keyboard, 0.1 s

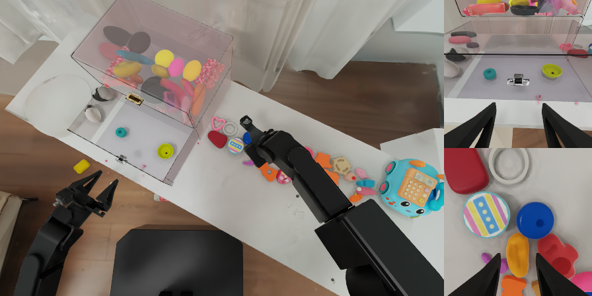R 112 646 159, -16 96 21, 77 -1 63, 40. L -325 601 59, 43 31 85, 89 0 -45, 53. Camera 686, 1 97 24, 100 -1 0

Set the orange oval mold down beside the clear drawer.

R> a1 f2 w2 x1 L> z2
